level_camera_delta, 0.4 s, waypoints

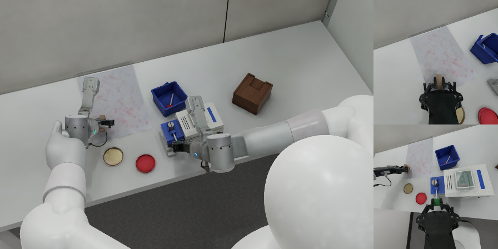R -24 1016 577, -41 74 53, 90 24 35, 19. L -285 1069 691, 4 77 64, 100 0 -5, 18. Camera 1119, 0 84 54, 100 0 0

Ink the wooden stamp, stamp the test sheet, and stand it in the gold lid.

R497500510500500500481 L500500500500500500482
